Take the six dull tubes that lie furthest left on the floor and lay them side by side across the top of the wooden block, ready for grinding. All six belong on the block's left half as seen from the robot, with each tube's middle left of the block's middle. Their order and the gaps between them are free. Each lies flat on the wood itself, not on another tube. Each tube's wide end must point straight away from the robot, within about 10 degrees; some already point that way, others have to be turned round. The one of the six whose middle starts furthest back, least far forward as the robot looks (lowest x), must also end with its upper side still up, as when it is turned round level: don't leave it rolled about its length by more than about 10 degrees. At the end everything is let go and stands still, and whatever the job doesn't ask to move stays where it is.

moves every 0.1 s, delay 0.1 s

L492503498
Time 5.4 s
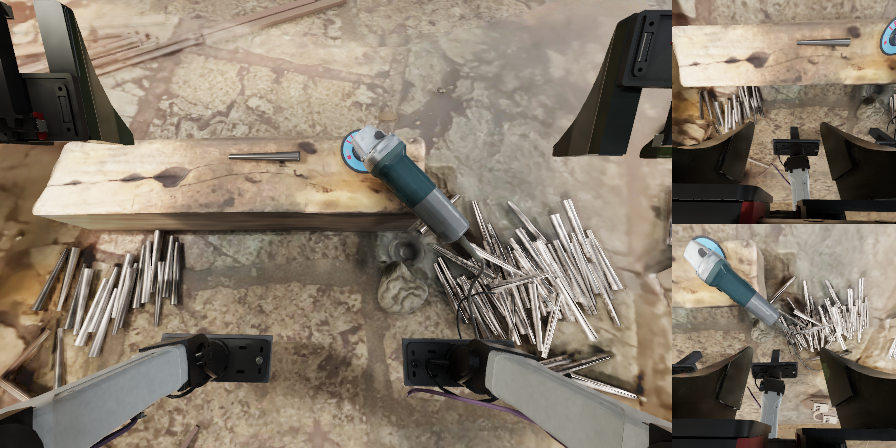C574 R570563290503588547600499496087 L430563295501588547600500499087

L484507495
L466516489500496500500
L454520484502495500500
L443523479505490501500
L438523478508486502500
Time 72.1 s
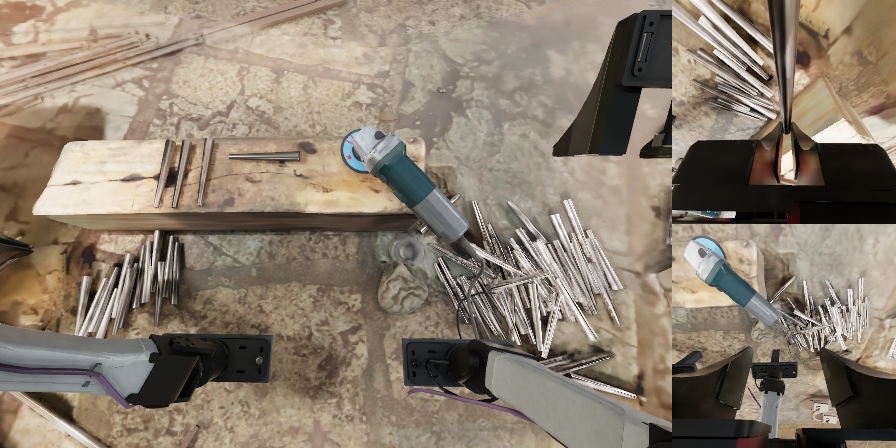C574 R570563290503588547600499496087 L347628274490599497449497586011

L544481514497566497490
L543486516497566498490
L542489518498566498490
L542494519498566498490
L542497521498565499490
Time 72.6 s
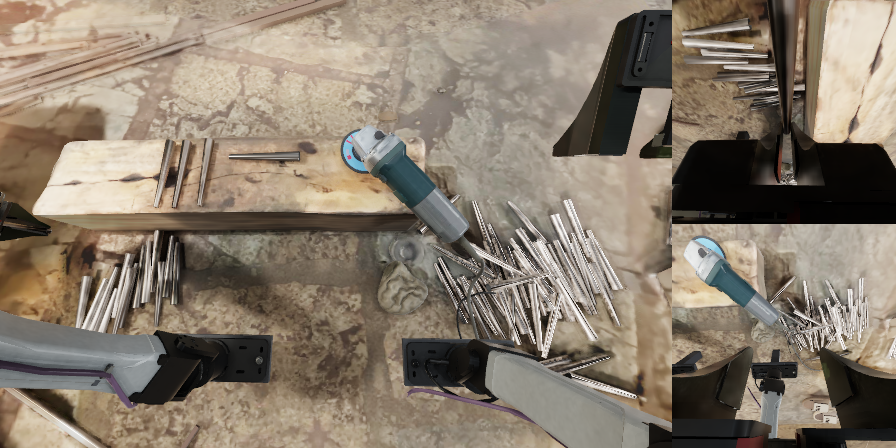C574 R570563290503588547600499496087 L363620283490599503525500597011

L542501523499565499490
L541504525499565499490
L540510528500564500490
L540515531501564500490
L537525532502561500490
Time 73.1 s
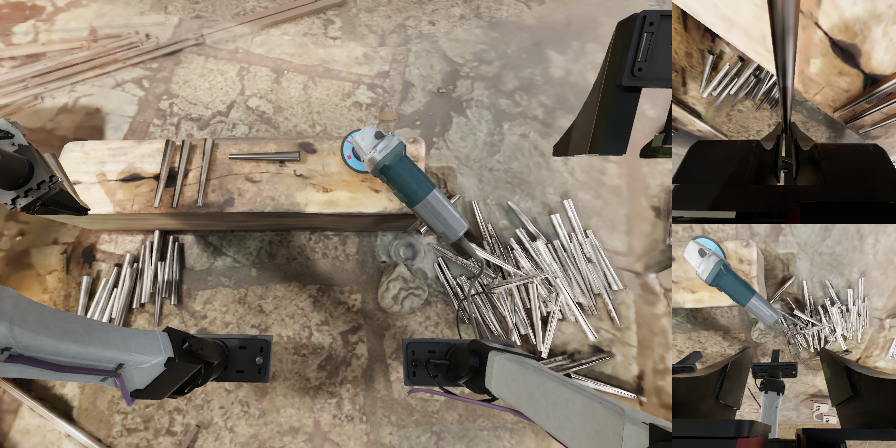C574 R570563290503588547600499496087 L383620293497600505587500550011

L531532535504558501490
L516537526505542501490
L503541518505528501490
L494538512505515501490
L491535509504508501490
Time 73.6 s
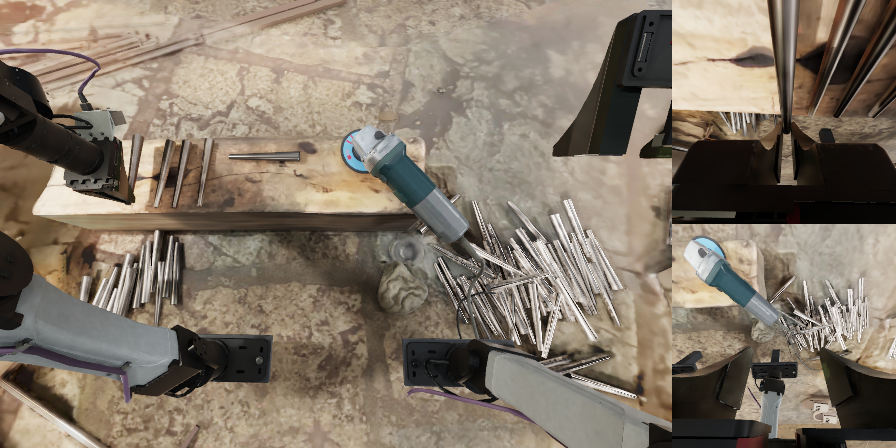C574 R570563290503588547600499496087 L393628300501600508600499502011

L492529508503505501490
L493525507502504500490
L495523505501503499490
L496523503
L496522503
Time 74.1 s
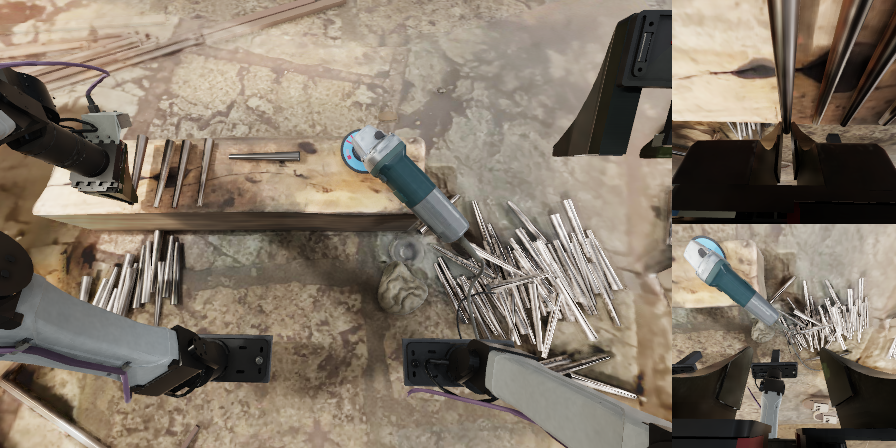C574 R570563290503588547600499496087 L393630301500600510600500500011

L496522502
L497519501
L497511501
L498506501
L499506500
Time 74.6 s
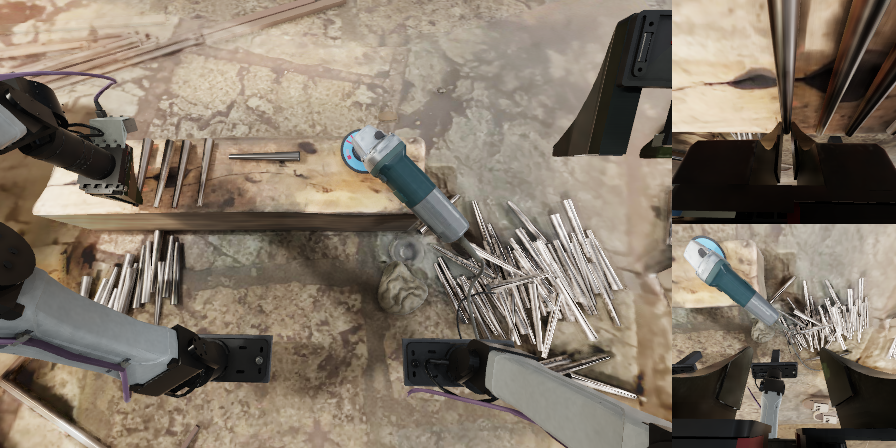C574 R570563290503588547600499496087 L392634302501600510600499498011

L499506500
L498506500
L499506500
L499506500
L499506500
L499506500
L499506500
L499506500
L499502500500501500518
L500498500500500500518
L500497499500500500516
L504496500
L504494500
L504491500
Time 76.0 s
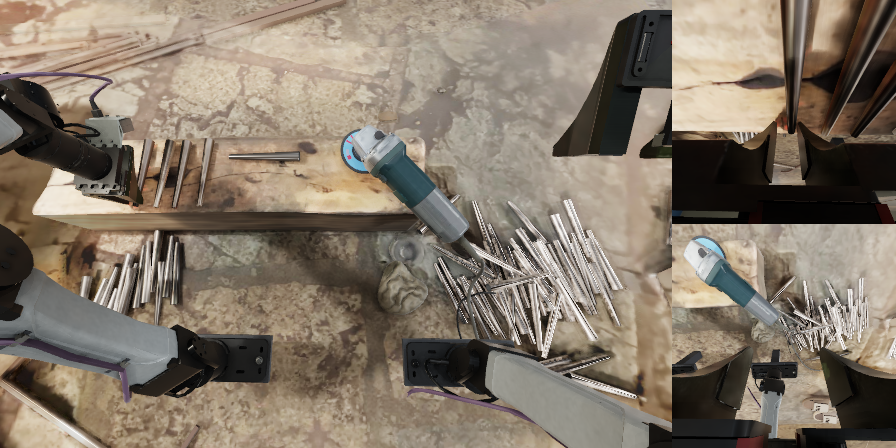C574 R570563290503588547600499496087 L390634302500599511600500498027

L504485500
L504479500
L504464500
L504450499
L490447482501500500500
L477448463502500499500
L463464444504500499500
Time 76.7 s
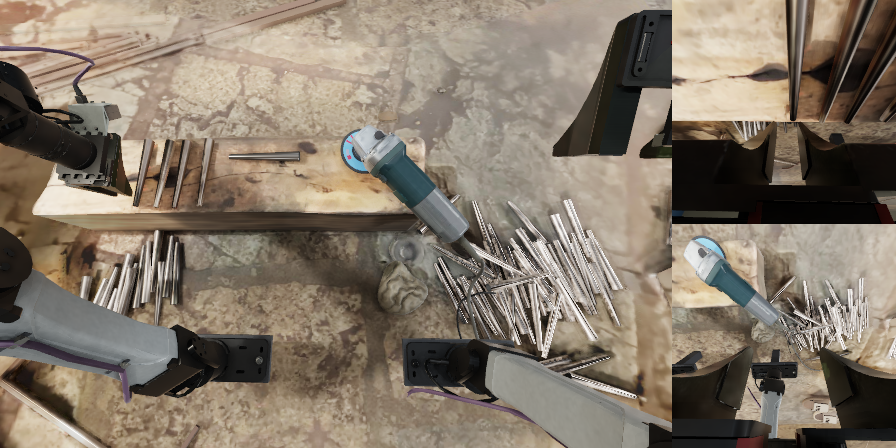C574 R570563290503588547600499496087 L388624301500599512600500498027

L452480435505499500500
L453498435505502500509
L456509441506504500509
L453516450509506502513
L449519454511506503508
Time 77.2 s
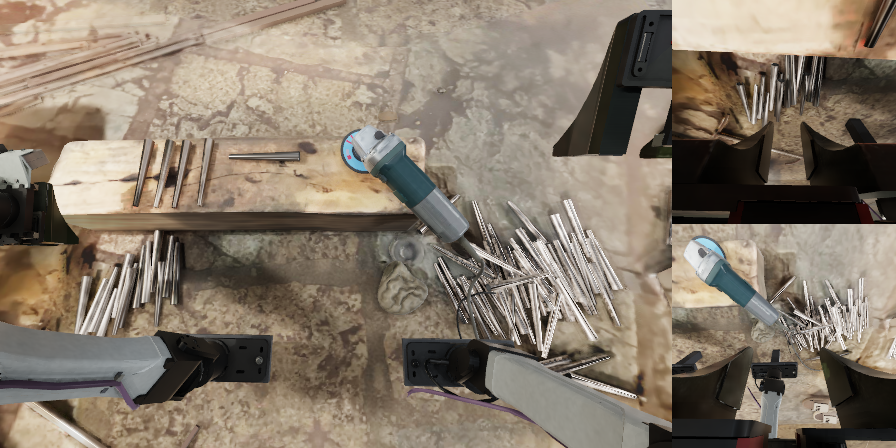C574 R570563290503588547600499496087 L367624273502599517600497506039

L448529458511506503507
L449540460510506502500
L454552466509506502500
L455556472509506503500
L461556484509506505500
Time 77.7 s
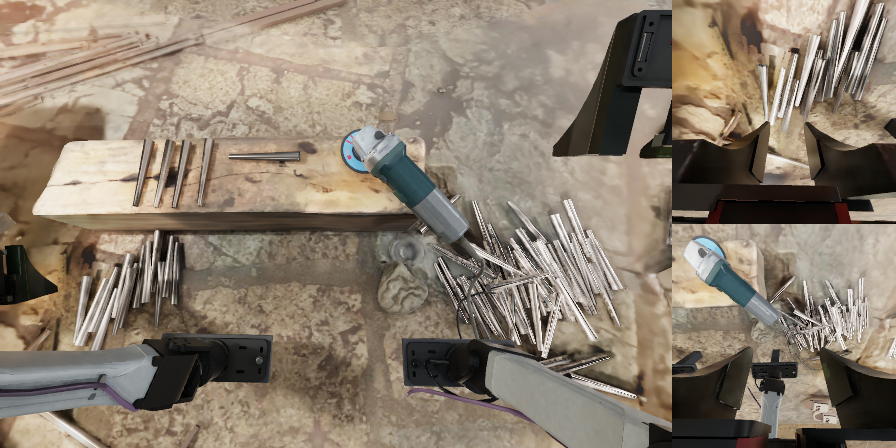C574 R570563290503588547600499496087 L349642253503596527600495506045

L466555493508505505500
L473543502507504506500
L478532506505503506500
L482519508504502506500
L486512506503501505500
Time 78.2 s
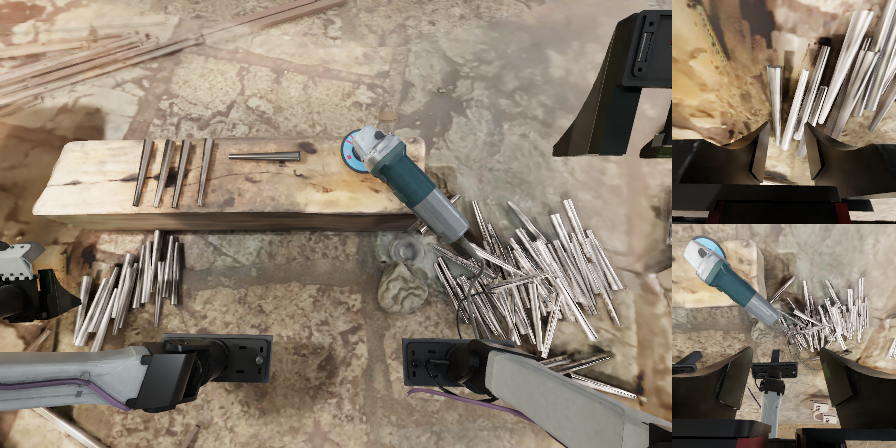C574 R570563290503588547600499496087 L343661250503595532600496502045

L490506505502501504500
L494503504
L497502503
L499502503
L500502502
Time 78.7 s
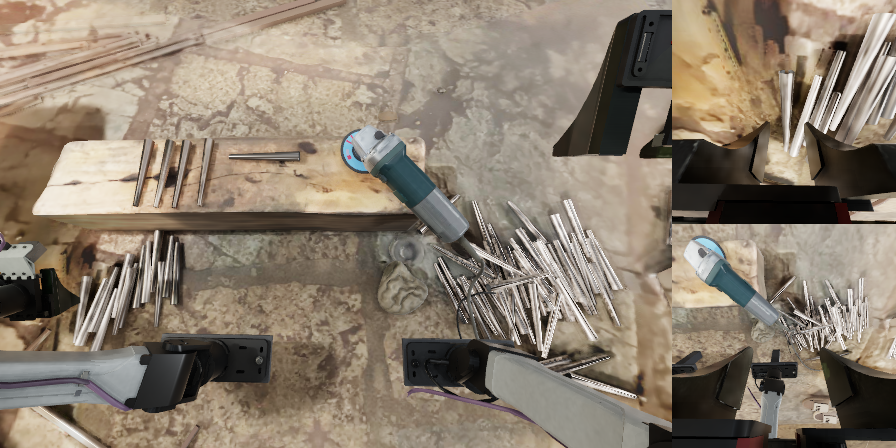C574 R570563290503588547600499496087 L340662251499595533600500501045

L501502502
L501502502
L500501502
hold
hold
hold
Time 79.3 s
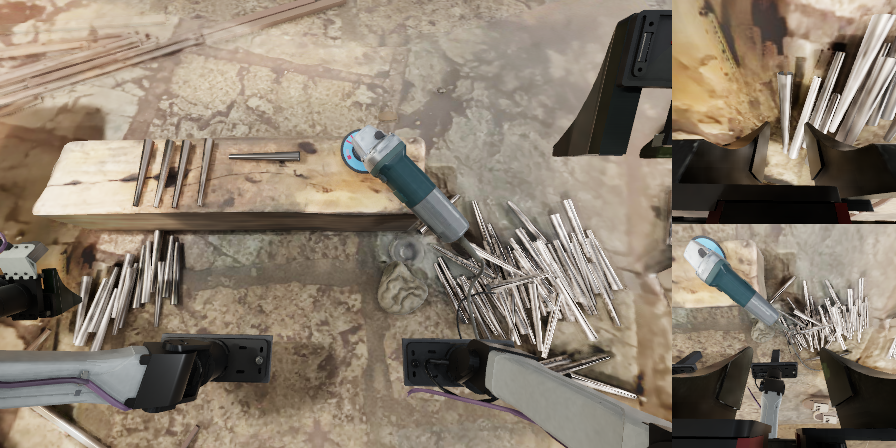C574 R570563290503588547600499496087 L340663251500594533600499501045

L499499501
L499499500
L498499500
L498499500
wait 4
L501510500500500499488
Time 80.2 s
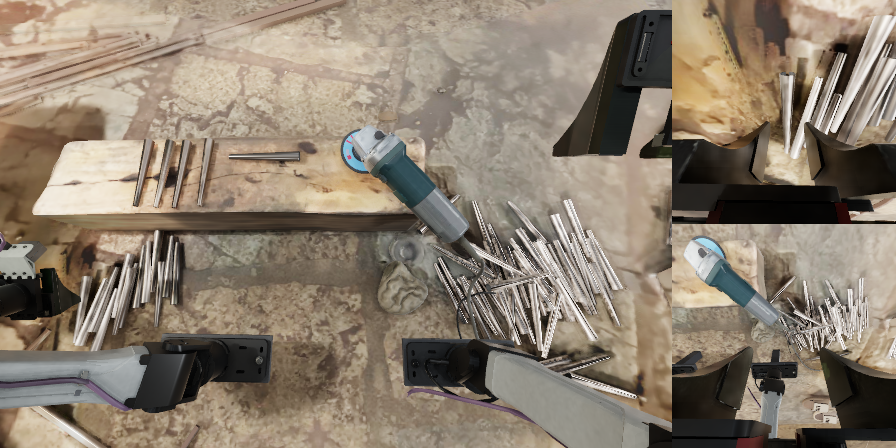C574 R570563290503588547600499496087 L340663251500594533600500501045

L501519500500500499488
L501526500500500500492
L499527500
L497520500
L498515500
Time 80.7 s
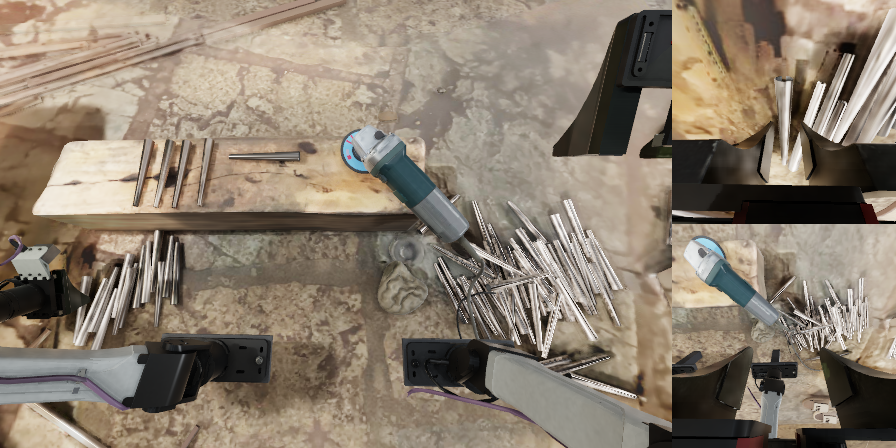C574 R570563290503588547600499496087 L341671251501594533600498501034

L499509500
L500505500
L501504500
L502503500
L503503499
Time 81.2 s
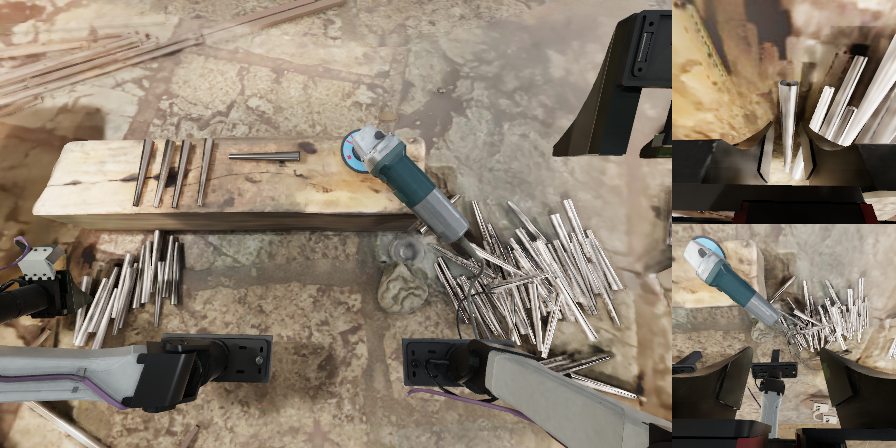C574 R570563290503588547600499496087 L339673251500594533600500501034

L503503499
L503503499
L504503499
L504502499
L503502500
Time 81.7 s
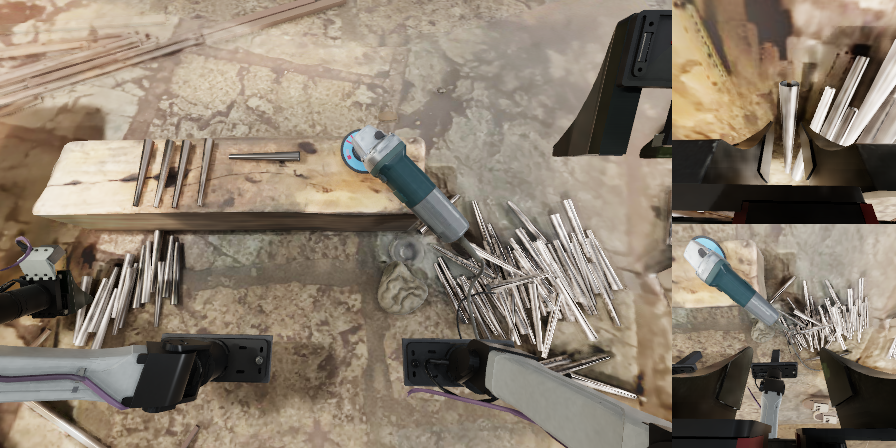C574 R570563290503588547600499496087 L339673251499594534600500501034

L503501500
L503501499
L503501499
L503501499
L503501500
L503501500
L503501499
L503501499
L503501499
L503501500500500499466
L503501500500500499466
L501499499500500500482
L500499499500500500485
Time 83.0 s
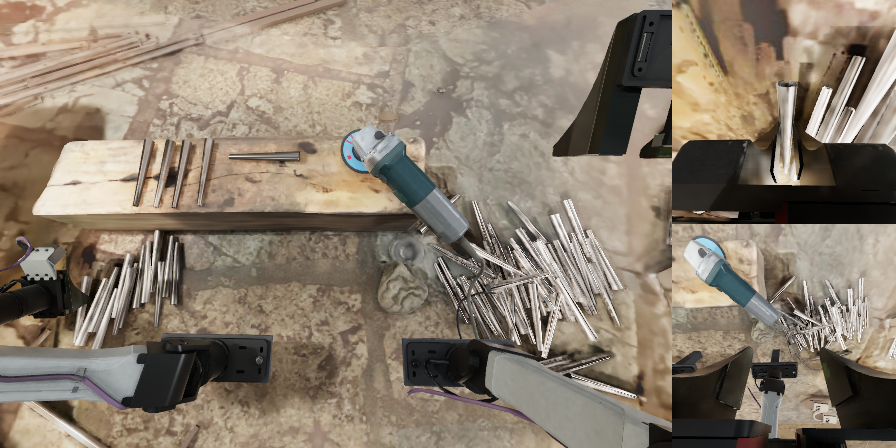C574 R570563290503588547600499496087 L340673251500594534600499501016

L498496500500500500485
L496492501500500500485
L495484501
L494476501
L496465501
L497454501
L496446501
L495442501
L495452501
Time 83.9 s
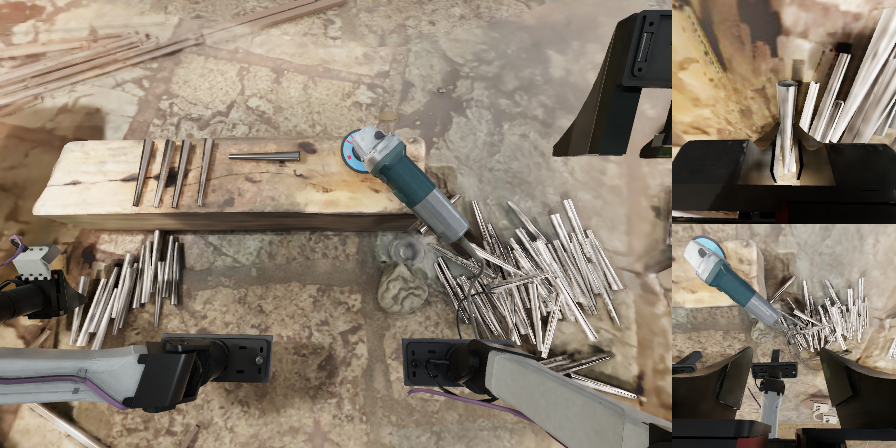C574 R570563290503588547600499496087 L341666251502594533600498501016

L496464500
L498474500
L497476500
L495476501
L495476501
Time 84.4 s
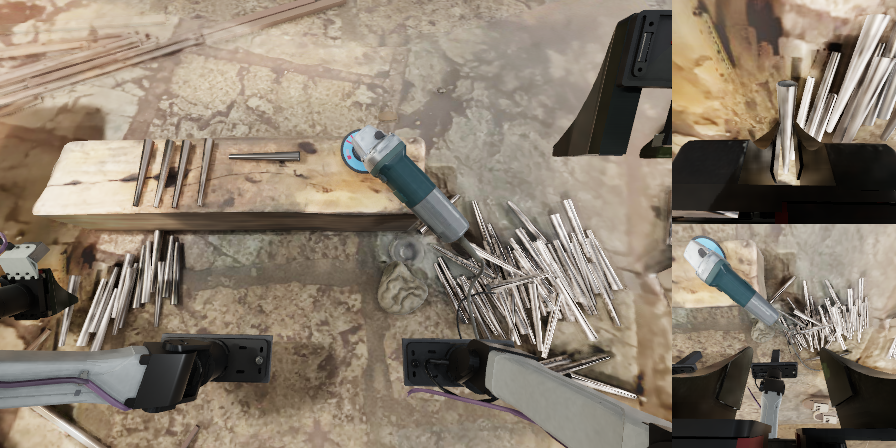C574 R570563290503588547600499496087 L342663251503594533600497501016

L493477501
L492481501500500503490
L494489501
hold
L502503499
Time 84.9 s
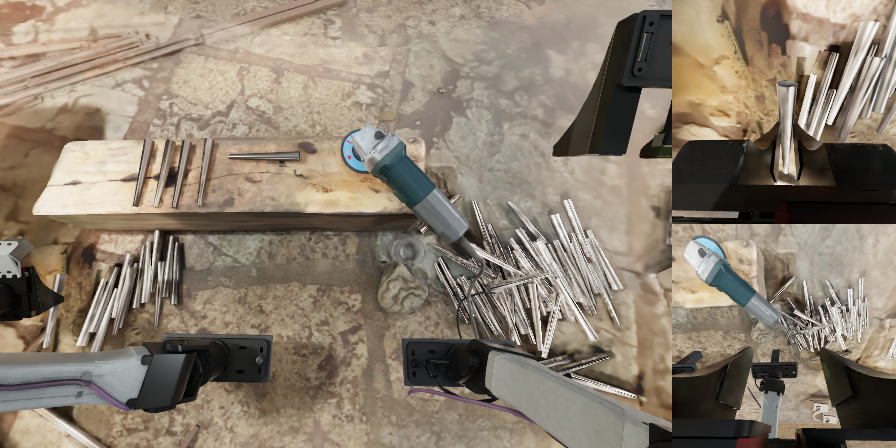C574 R570563290503588547600499496087 L340657252500594534600500501016

L502504499
L501504499
L500504499
L501504499
L500504500
L501504499
L500503499
L500503499
L501495500
L502486500
L506466504
L509445507
L515426520
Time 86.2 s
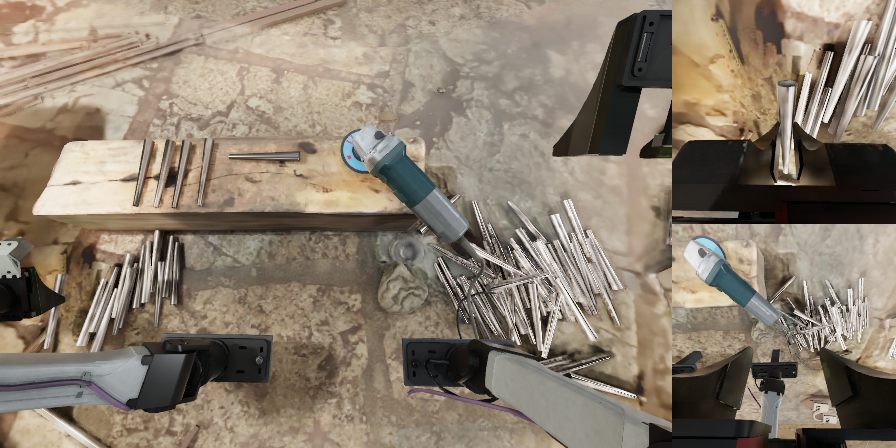C574 R570563290503588547600499496087 L342653251502594533600498501016

L520417533
L530426548
L538439554499499498490
L544455558498498496490
L544464560497496496490
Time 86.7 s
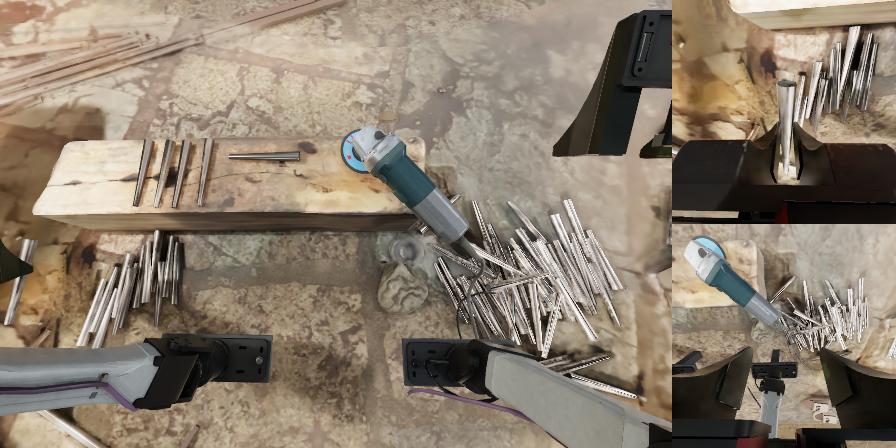C574 R570563290503588547600499496087 L351627271500594535600502495016

L542471563497495497490
L539475566498494499490
L538482567499493500490
L536489568499493500490
L534501567498492500490
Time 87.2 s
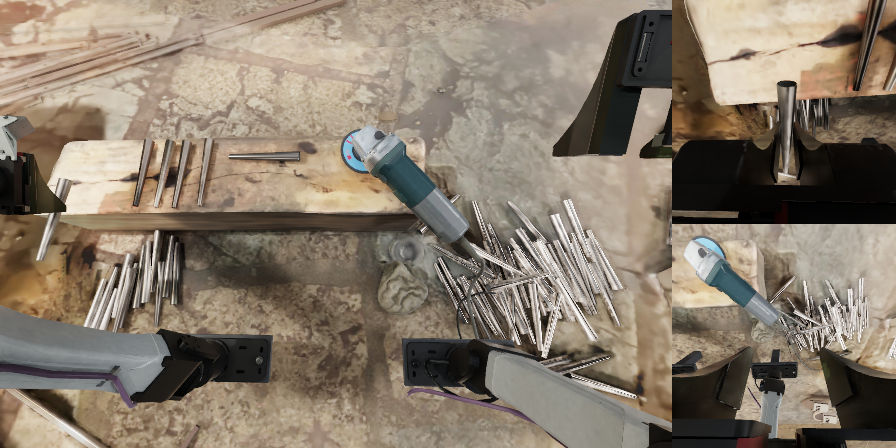C574 R570563290503588547600499496087 L369619300503594534600500492016

L532513568498492499490
L528529559497492499490
L522537552497493499490
L509537534499493501490
L496534522502493503490
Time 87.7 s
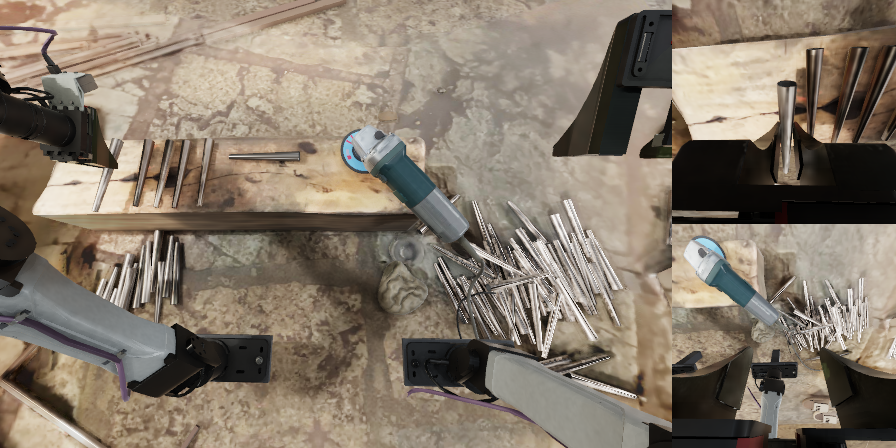C574 R570563290503588547600499496087 L384628321506596528600496492016

L491526513503494504490
L490524508502495503490
L492519507501496502490
L493516506501496502490
L494514504501497502490
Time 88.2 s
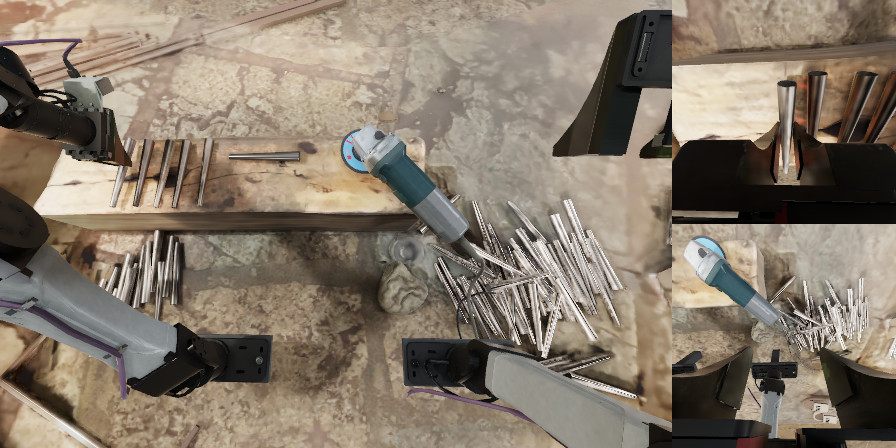C574 R570563290503588547600499496087 L383632323504595530600498495016

L495513503500497502490
L495512503500497501490
L495511503500497501490
L496510502
L497508501
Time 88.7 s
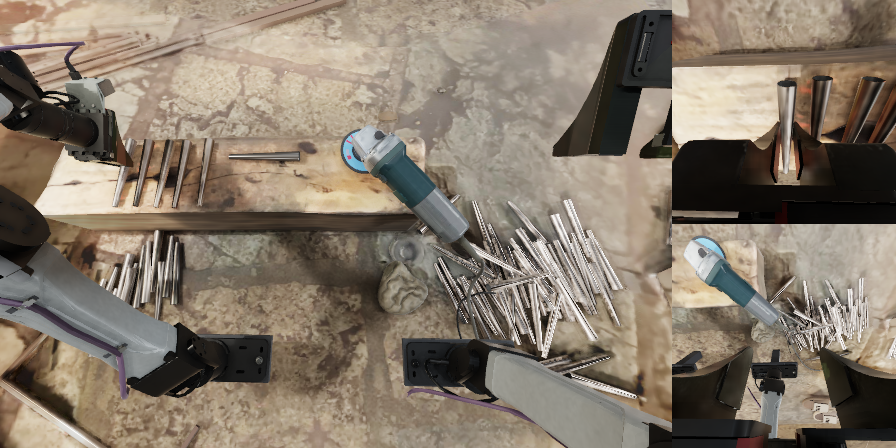C574 R570563290503588547600499496087 L382634324502595531600499497016

L498504500
L499504500
L500504500
L500504500
L500503500
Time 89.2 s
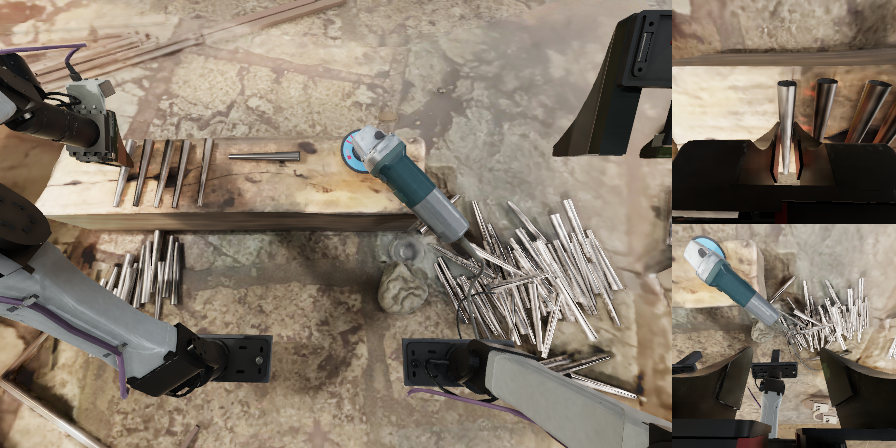C574 R570563290503588547600499496087 L382634324501595531600499498016

L500502500
L500502500
L500502500
L500502500
hold
L500502500
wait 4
L500499500500500500518
L500496499500500500518
L500495499500500500516
L505494498
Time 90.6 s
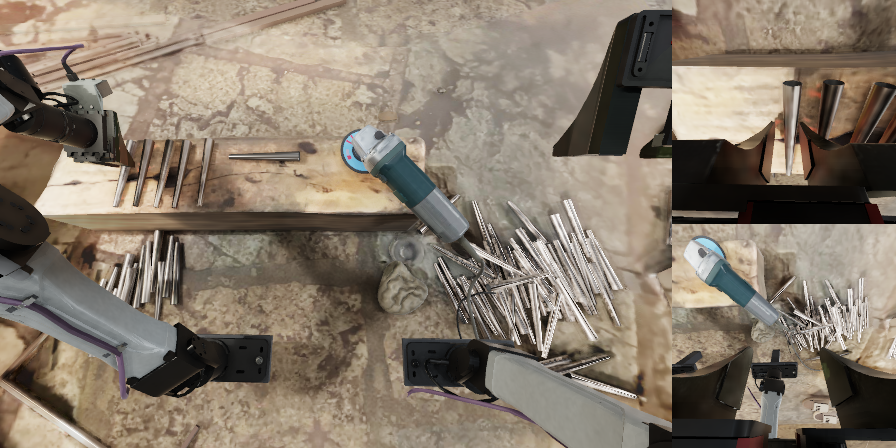C574 R570563290503588547600499496087 L380634324500595532600500499033

L506492498
L506489498
L506483498
L506476498
L506459499499499499500
L505442499500496499500
L497442473499481499500
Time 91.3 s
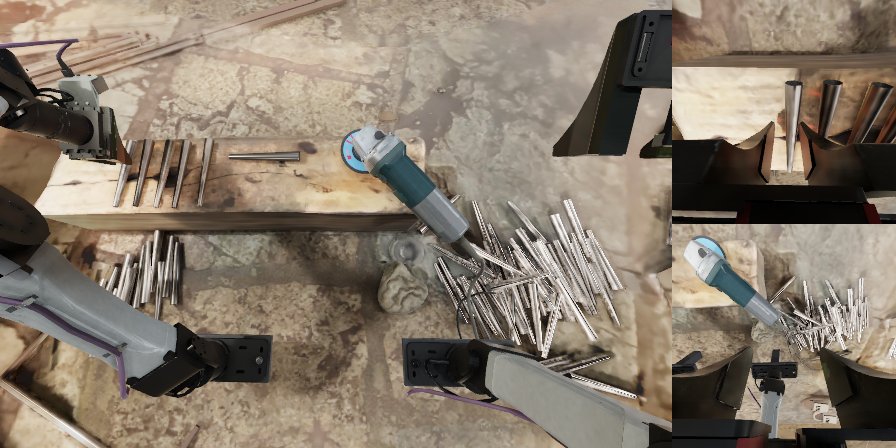C574 R570563290503588547600499496087 L379629326499594533600501499033

L490448445499467498500
L484461420498453498500
L476465413499444500500
L474471422501441503500
L474478433502441506500
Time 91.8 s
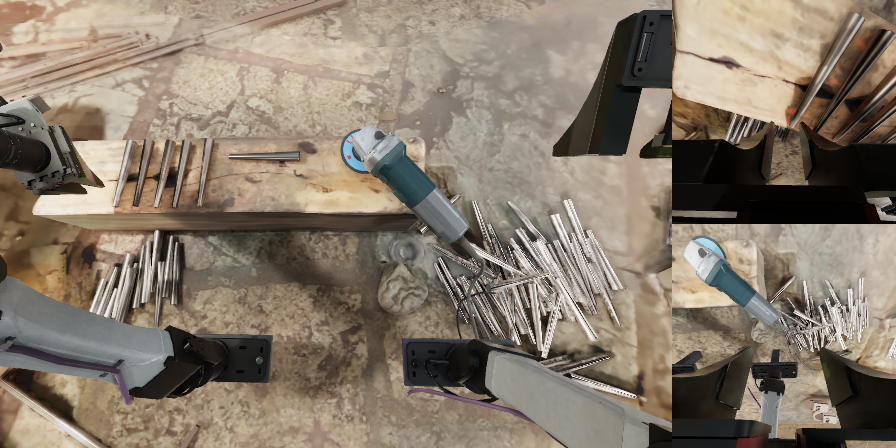C574 R570563290503588547600499496087 L373624299490597524586496550033

L474483440503440507500
L473484442503440508500
L472484443502439509505
L471485443502439509505
L473488443501439509505
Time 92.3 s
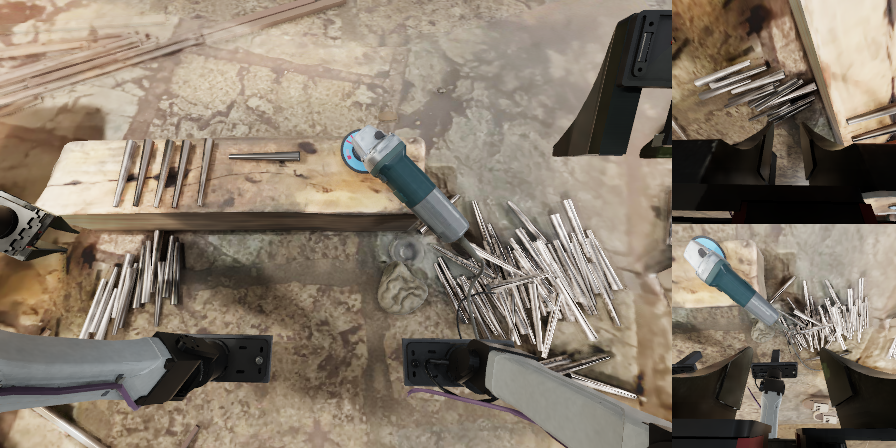C574 R570563290503588547600499496087 L364628274477597507530500596037

L474490441500439509500
L475493440499439509500
L474496440499439509500
L475504439498439508500
L477513438497439506500
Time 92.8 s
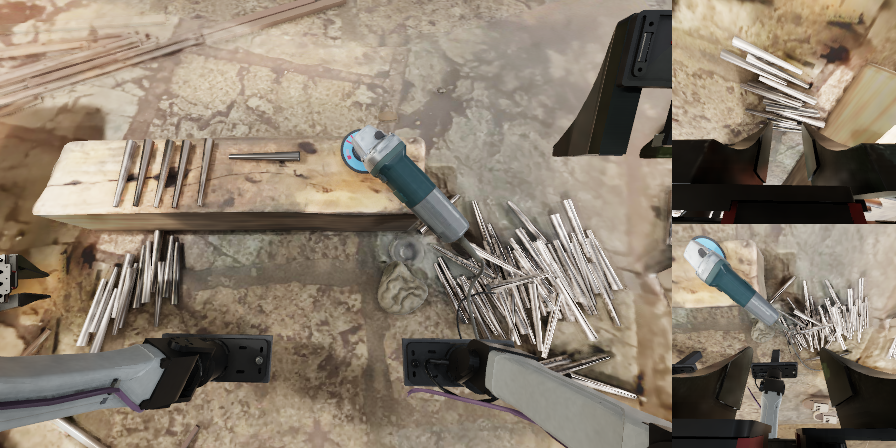C574 R570563290503588547600499496087 L353632250475596487455500589039

L479527438496439503500
L479533438496440503500
L479537450496445505500
L477538461495450507500
L480529478495465508500
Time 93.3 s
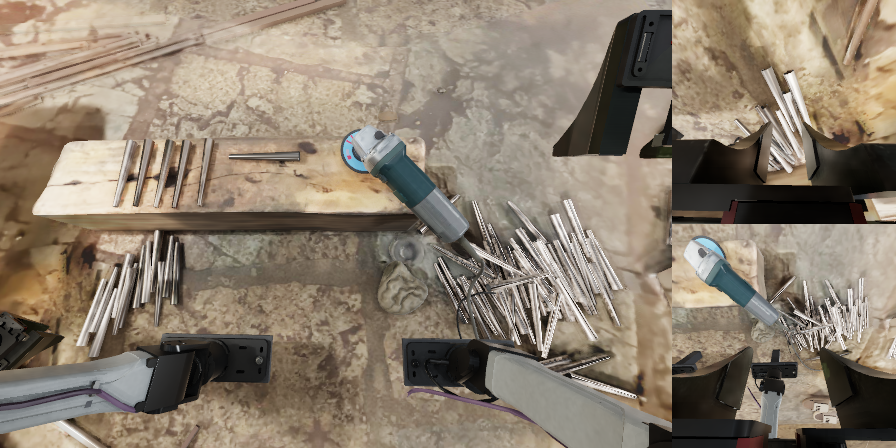C574 R570563290503588547600499496087 L349653227495596472407506536039

L483522489496477507500
L485508495496487507500
L486501497496493506500
L489494497496496505500
L492490497496498503500
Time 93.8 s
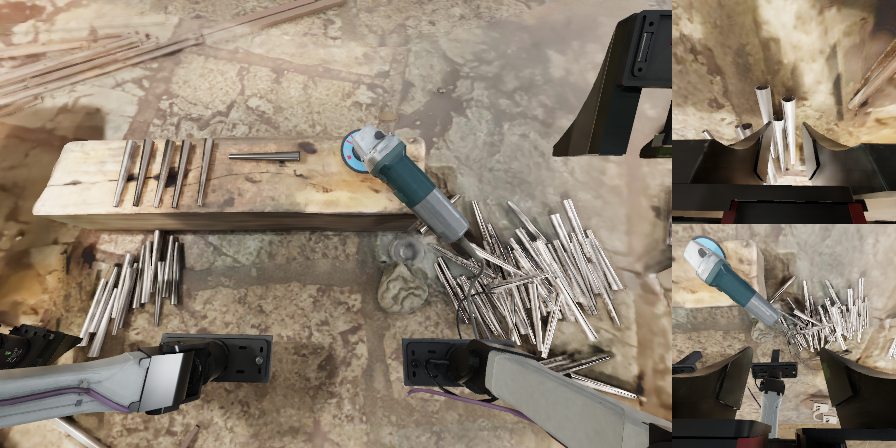C574 R570563290503588547600499496087 L346664226496595470402502518039

L494488496496499502500
L496488496496499501500
L496488496496499501500
L497488497496499501500
L497488497496500501500
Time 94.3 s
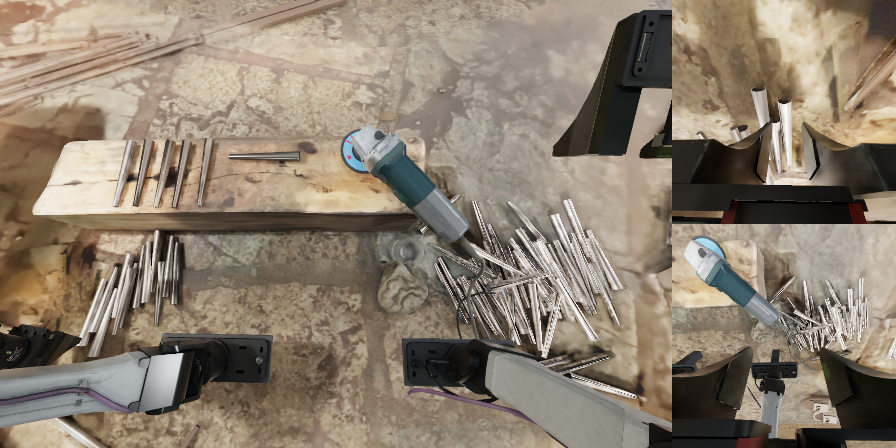C574 R570563290503588547600499496087 L345664225495595469401500517039

L498489498
L500490499
L501491501
L501492502
L500493502
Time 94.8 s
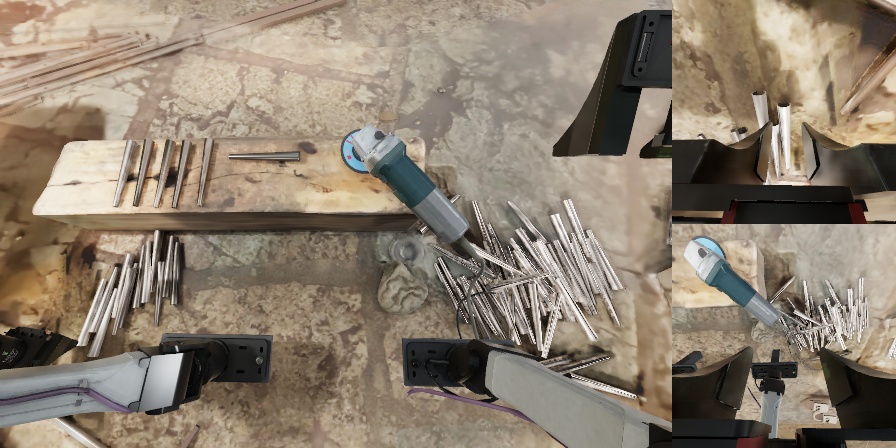C574 R570563290503588547600499496087 L345663224496594466401502517039

L498493502
L497495501
L498497501
hold
hold
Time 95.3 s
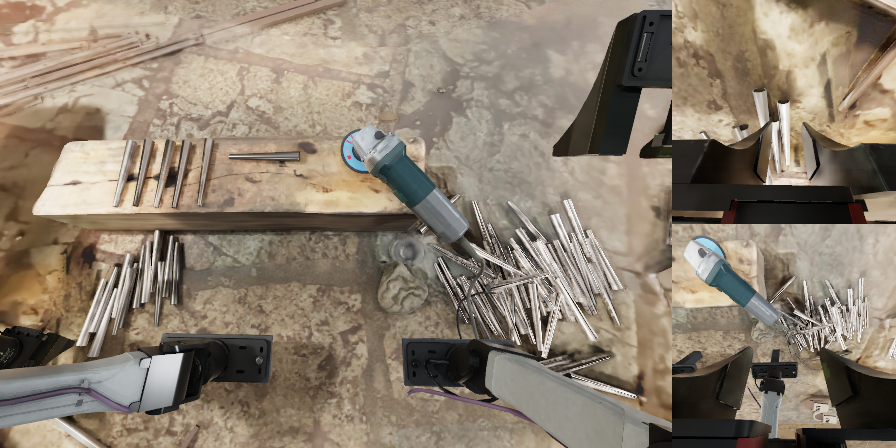C574 R570563290503588547600499496087 L344661225495594466401501517039

hold
L500507501501498500506
L500513502501497500506
L500524502501495500500
L501535502501495500500
L501541502501496499500
L501543502501497499500
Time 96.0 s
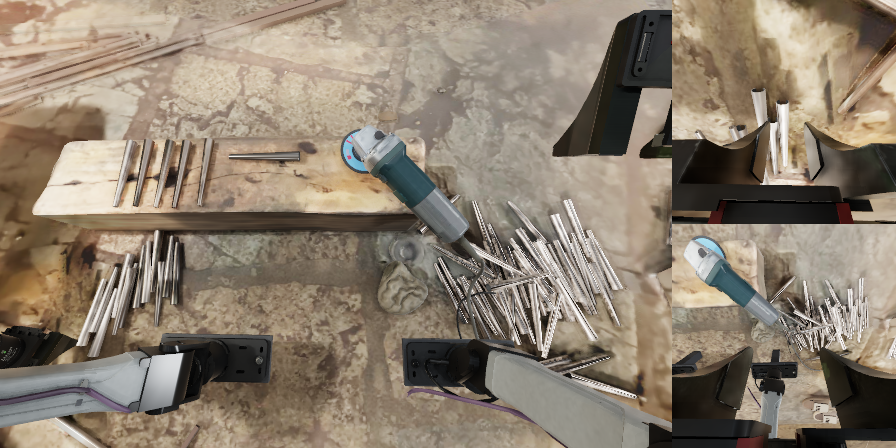C574 R570563290503588547600499496087 L345664225496594466401501513044

L500536502
L497529502
L496523502
L498521502
L500520501
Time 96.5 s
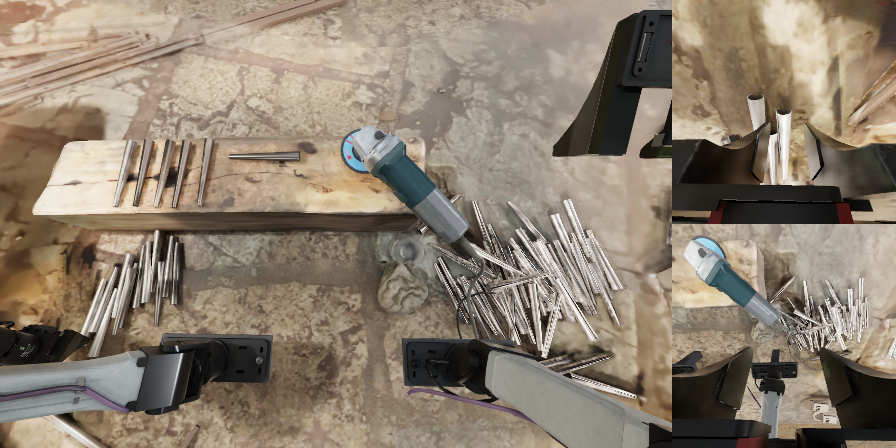C574 R570563290503588547600499496087 L344669225497594466401501512044

L501519501
L501519501
L502519501
L502517501
L501510501
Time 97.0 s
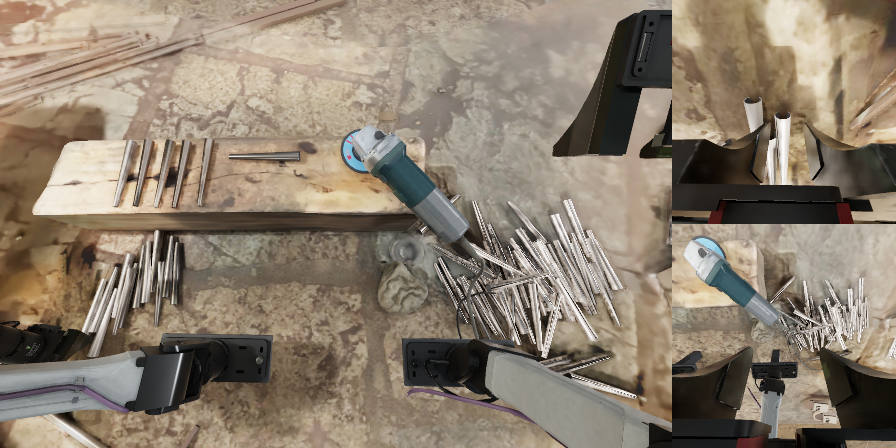C574 R570563290503588547600499496087 L345673225497594466401501512044

L499504502
L499503502
L499503501
L499503502
L499503502
L499503501
L499503501
L499503502
L499503501
L499503502
L499503502501500501460
L499503501501500501460
L502502501501500500473
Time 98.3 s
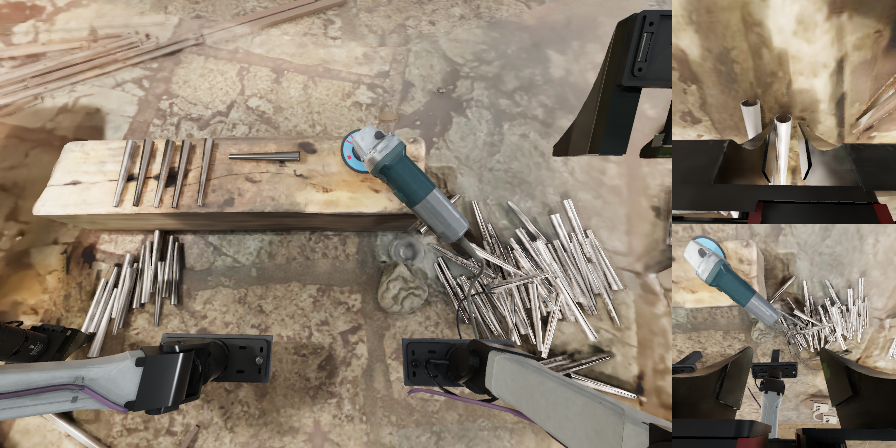C574 R570563290503588547600499496087 L344673225496594466401500511019

L503502501500500499482
L501499501500500499482
L499496501500500499482
L498487501
L497479501
L500469501
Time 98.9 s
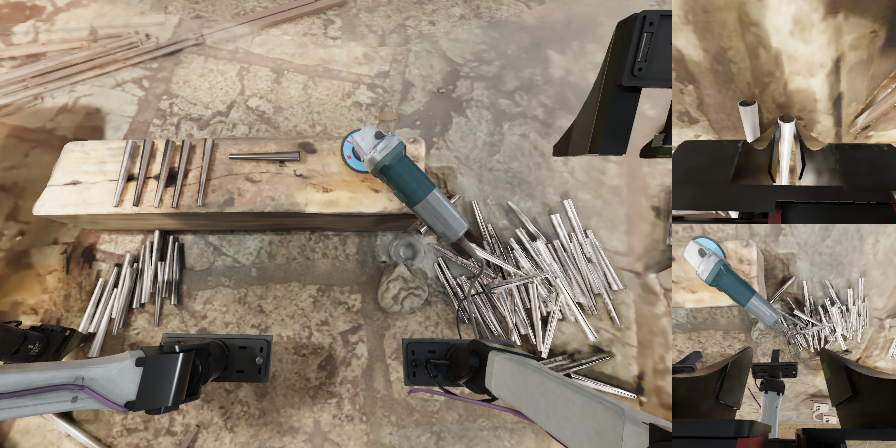C574 R570563290503588547600499496087 L343673225495594466401499511019

L504459501
L506452500
L504447501
L503457501
L506469500
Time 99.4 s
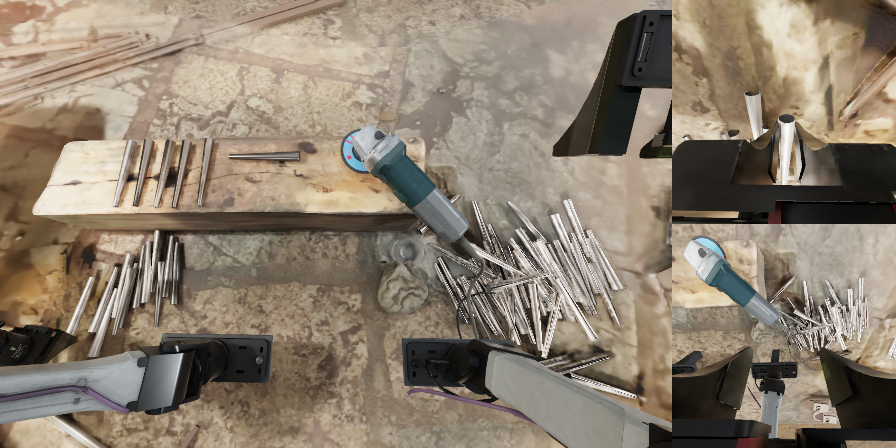C574 R570563290503588547600499496087 L343664225495594466401499511019

L507479500
L506481500
L505481500
L504481500
L503482500
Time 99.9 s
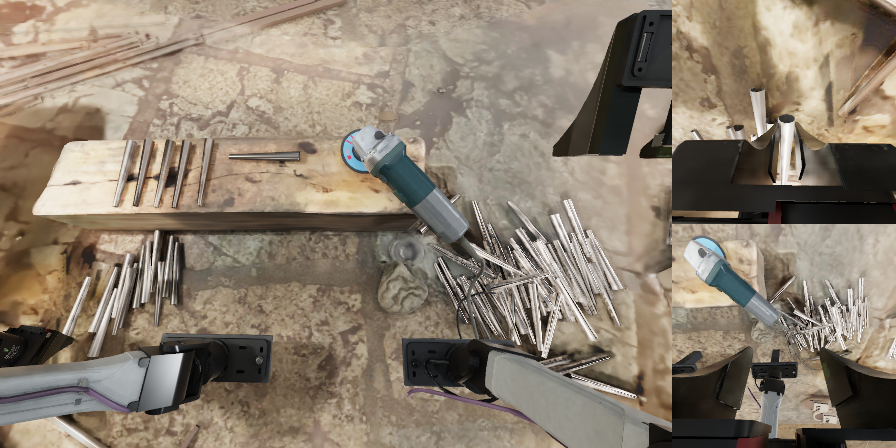C574 R570563290503588547600499496087 L344662225497594466401501511019

L501486500
L502493500
L502499500
hold
hold
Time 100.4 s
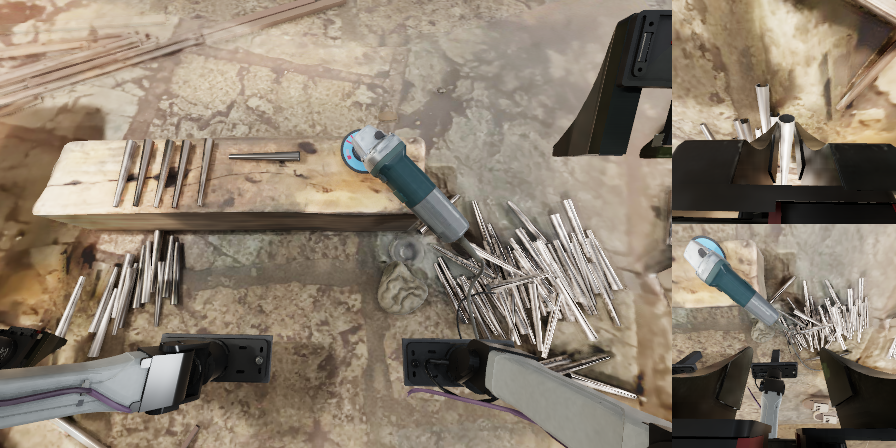C574 R570563290503588547600499496087 L345658225497594466401501511019

L498501500
L498501500
L498501500
L498501500
L498501501
L498501501
L498501500
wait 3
L499492501500504500490
L499482501500509500490
L501460509500521500490
L503439517500533500490
L508427534500547500490
L516429546499556498490
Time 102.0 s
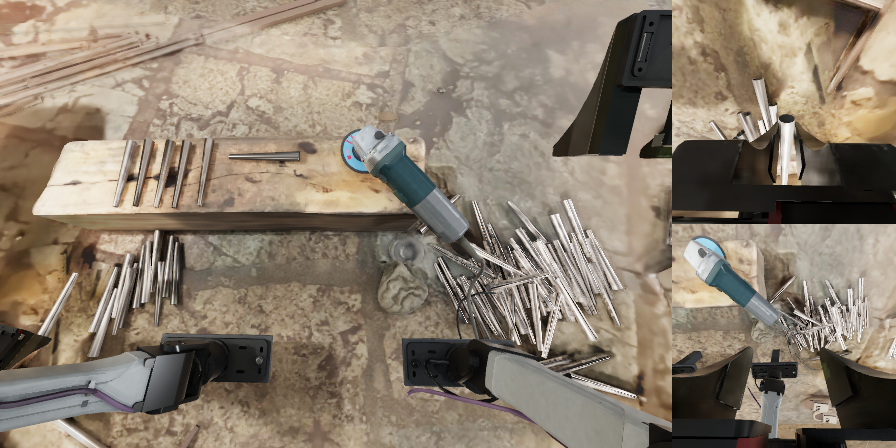C574 R570563290503588547600499496087 L342643230485594469406496534019

L523445556498561495490
L527459559496563493490
L526471560496563494490
L523474561497563496490
L519476562498563498490
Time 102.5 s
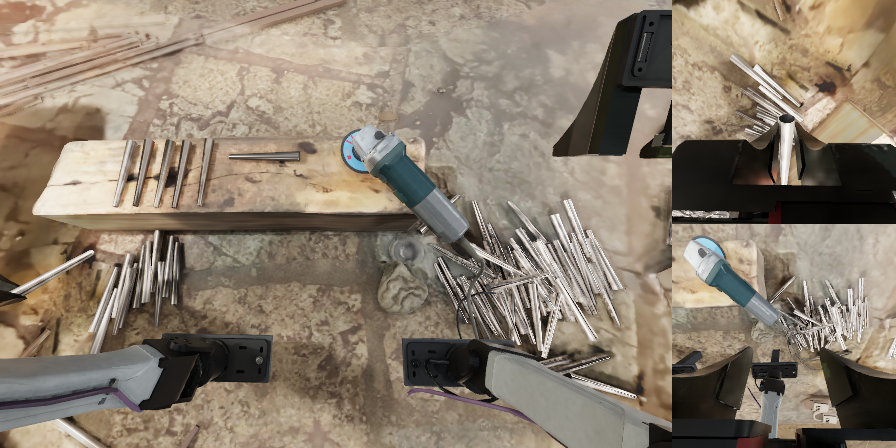C574 R570563290503588547600499496087 L350626256469594486456499590019

L516478563499563500490
L515482565499564501490
L516485566499564501490
L515490568500564501490
L515497569499564500490
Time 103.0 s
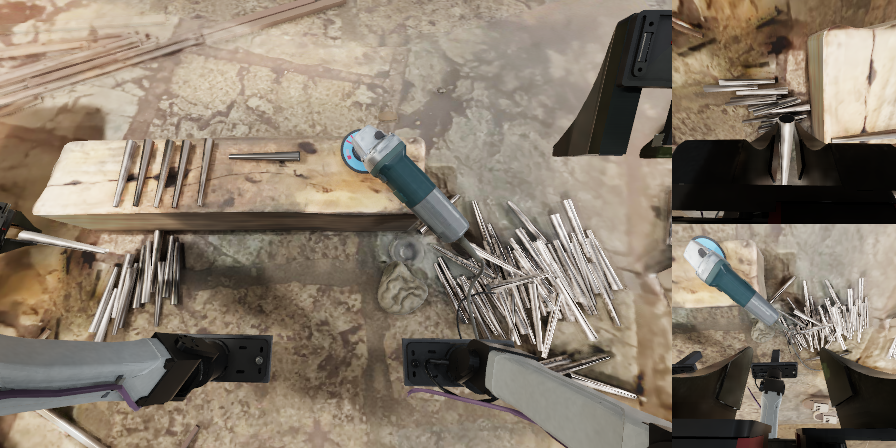C574 R570563290503588547600499496087 L357617284465593512531499595019

L518510570498564499490
L520517571497565498490
L522521574497564498490
L522522578498564499490
L522529574498559499490
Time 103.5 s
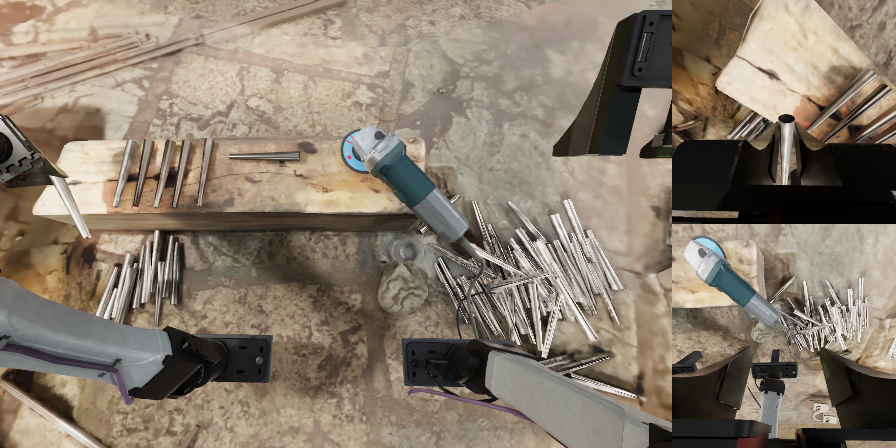C574 R570563290503588547600499496087 L364619315482593533589501546019

L523536567498554498490
L518544539497538497490
L511547515497525497490
L506541498497514497490
L501535496498508498490
